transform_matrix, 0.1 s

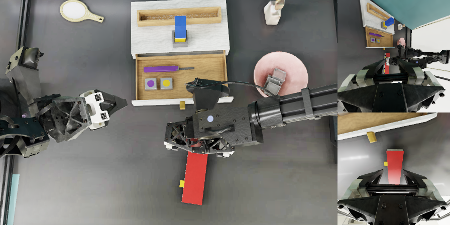R -56 -48 37, -1 0 -100, -12 -99 0, 65. L -16 117 240, 42 -64 -64, 1 -70 71, 41. Camera -164 -9 804, 23 4 -97, 3 -100 -4
right matrix: 0.993 -0.116 -0.012 -0.056 -0.116 -0.993 0.004 -0.048 -0.013 -0.003 -1.000 0.037; gripper: 0.065
left matrix: 0.906 0.013 0.423 -0.016 0.308 -0.705 -0.639 0.117 0.290 0.709 -0.643 0.240; gripper: 0.041

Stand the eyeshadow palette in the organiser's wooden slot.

right matrix: 0.994 -0.108 -0.005 -0.057 -0.108 -0.994 -0.006 -0.054 -0.005 0.006 -1.000 0.024; gripper: 0.066
left matrix: 0.906 0.013 0.424 -0.015 0.309 -0.705 -0.639 0.117 0.290 0.710 -0.642 0.240; gripper: 0.042
